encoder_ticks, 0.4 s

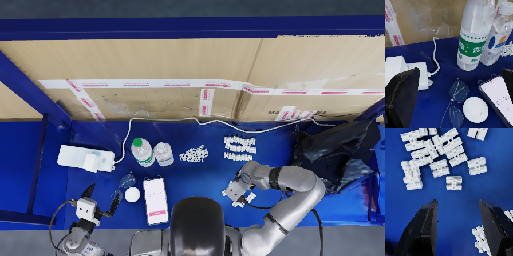R joints -110 -67 129 -32 13 18 39, 204 -159 48, 0 -1 -100, 70 71 -1, 40. L joints 18 20 76 -38 -21 46 -79, 158 295 160, 90 -31 -29, -32 -95 3, 80. Camera 21 23 1112, 34 0 -94, 0 -100 0
802,1284,3515,1681,2194,2249,2493,40,2255,2276,2918,1610,1807,2573,1149,80

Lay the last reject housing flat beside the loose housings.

815,1278,3493,1679,2194,2251,2509,40,2255,2276,2918,1610,1807,2573,1149,80
